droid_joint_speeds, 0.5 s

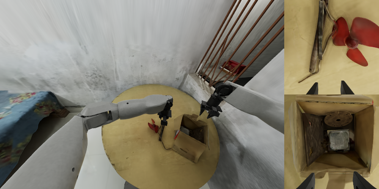R joints -50 -73 54 106 -4 28 98, 473 -374 336, -21 12 -97, 53 85 -1, 44. L joints 68 17 -88 -89 -24 -31 83, 520 -113 217, 0 -1 -100, 23 97 -1, 25. Torso joints -240. Base. Camera 156 62 817, 74 0 -67, 0 -100 0

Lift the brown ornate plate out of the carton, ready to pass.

[-0.04, 0.00, 0.34, 0.05, 0.56, -0.02, -0.13, 0.51, -0.12, -0.10, -0.13, 0.17, -0.23, -0.06, -0.22, 0.72, 0.000, 0.000, 0.000, 0.000]
